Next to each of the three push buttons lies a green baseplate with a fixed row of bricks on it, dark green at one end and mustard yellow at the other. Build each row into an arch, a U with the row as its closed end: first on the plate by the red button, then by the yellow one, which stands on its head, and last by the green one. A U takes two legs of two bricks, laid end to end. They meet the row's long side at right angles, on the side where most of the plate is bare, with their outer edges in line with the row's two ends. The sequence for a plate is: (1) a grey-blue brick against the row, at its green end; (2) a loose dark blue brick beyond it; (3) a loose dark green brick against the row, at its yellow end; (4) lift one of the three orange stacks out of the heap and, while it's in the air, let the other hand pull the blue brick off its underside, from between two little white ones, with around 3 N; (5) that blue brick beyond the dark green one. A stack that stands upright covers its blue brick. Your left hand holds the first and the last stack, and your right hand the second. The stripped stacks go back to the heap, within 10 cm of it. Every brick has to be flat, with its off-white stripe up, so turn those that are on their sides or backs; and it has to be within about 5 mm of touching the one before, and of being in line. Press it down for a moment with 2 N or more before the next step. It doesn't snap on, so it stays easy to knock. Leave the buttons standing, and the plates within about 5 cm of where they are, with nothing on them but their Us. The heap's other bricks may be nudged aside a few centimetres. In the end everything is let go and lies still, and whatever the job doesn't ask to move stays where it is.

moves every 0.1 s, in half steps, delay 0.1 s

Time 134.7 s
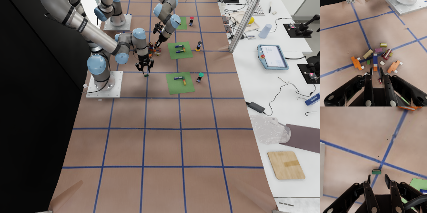C562 R471747456506599484594500534046 L488743523454587519538500593025

hold
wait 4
R500504504
R499506509500504500500
R499520509
R498534507
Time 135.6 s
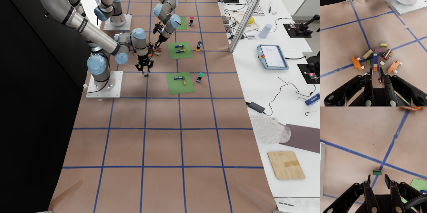C562 R470748456506598484594500534046 L488743524454587519538500593025

R500544504
R499548503
R498540501
R498530501
R498518501
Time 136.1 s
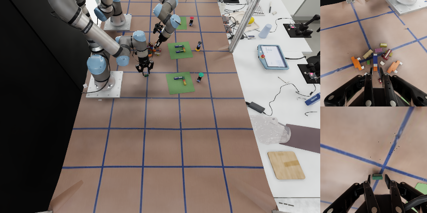C562 R470753457505598483594500533046 L488743524454587519538500593025

R500510500
R500506500500500500484
R500504500500500500484
R500496500503500501484
R500490500
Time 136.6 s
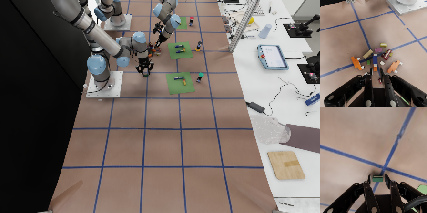C562 R470755457505598483594500533033 L488743524454587519538500593025

R499478498517500506500
R501466497532500511500
R504470494557500519500
R506476493578500526500
R505482492594502532500
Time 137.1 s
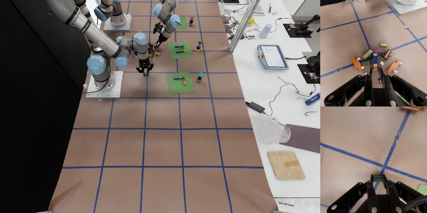C562 R470752456499600499594502534031 L488743524454587519538500593025

R507486491605502534500
R509488490608502536500
R511488489610504535500
R511494489597504529500
R509502490582504524500
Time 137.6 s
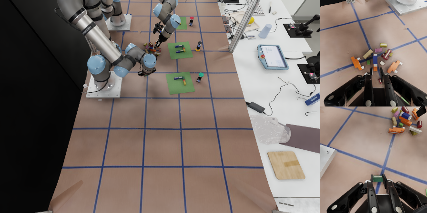C562 R470752455479584550594502535031 L488743524454587519538500593025

R508506493558504516500
R506512493538502511500
R505510496522502507500
R503506497511502502500
R504502499504502500515
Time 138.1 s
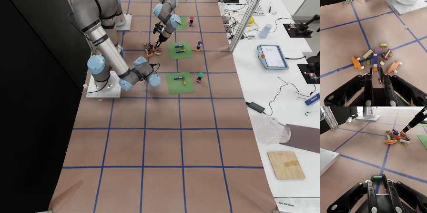C562 R471753454475568569594501534031 L488743524454587519538500593025

R502500499502502499515
R502498499502500499515
R502496499500500500515
R502480499499502503500
R502464499497504503500
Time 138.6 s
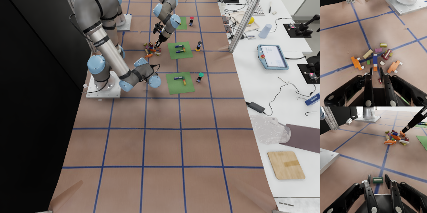C562 R471753454475567570594500533046 L488743524454587519538500593025

R501460497480520514500
R501460497463536525500
R499472496437566537492
R497482497418590549492
R498490494405614549492
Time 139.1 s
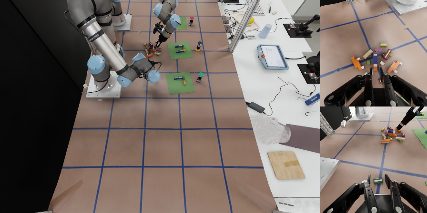C562 R471748454478576561598517514046 L488743524454587519538500593025

R498496494400632547490
R499498492398648537500
R499498492397658529500
R500498494413636519500
R500498494417640508500
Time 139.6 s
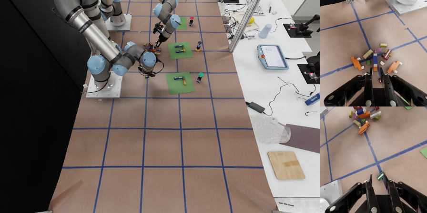C562 R470748453486592537586530459036 L488743524454587519538500593025

R500498494418642499500
R500498496433620494500
R500498496447598490500
R501498497462570491500
R501498497477544492500
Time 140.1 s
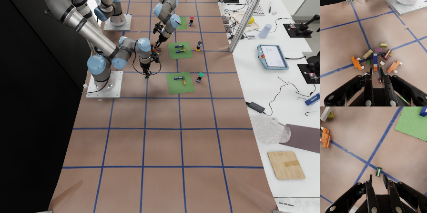C562 R470748452496600507547508412036 L488743524454587519538500593025

R502498499487524494500
R502498499494512496500
R500498500497506499500
hold
hold
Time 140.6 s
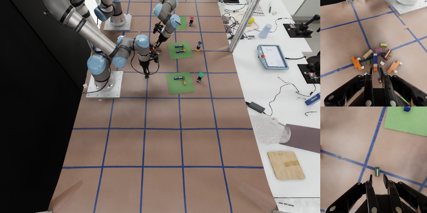C562 R470748452500600500533500406036 L488743524454587519538500593025

hold
hold
R504504500
R511508502500496500500
R511520502
R511532502
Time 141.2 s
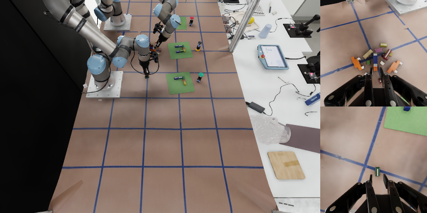C562 R470749452499600500533500406036 L488743524454587519538500593025

R509540501
R504544500
R500536500
R500526500
R498516501500500500478
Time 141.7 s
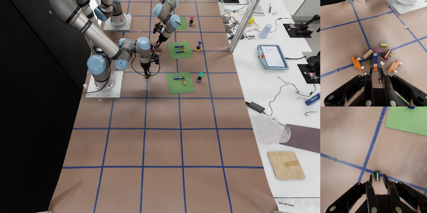C562 R472754452500600500534500406036 L488743524454587519538500593025

R498508501500500500478
R500504500500500500478
hold
R500498500500500500492
R500492500
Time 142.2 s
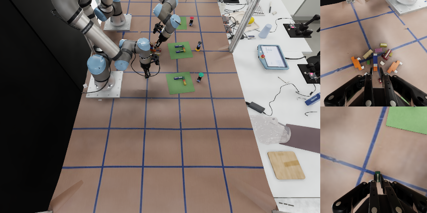C562 R472755452500600500534500406015 L488743524454587519538500593025

R511462496
R523434493500502500500
R567412480500506500500
R606402470500510500500
R651420457500514500500
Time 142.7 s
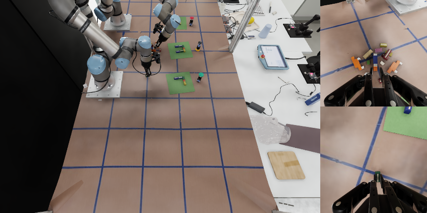C562 R475749452500600500533500406015 L488743524454587519538500593025

R683440447500516500500
R704464441500518500500
R718480438500518500500
R724498435500520500500
R726510435500520500500
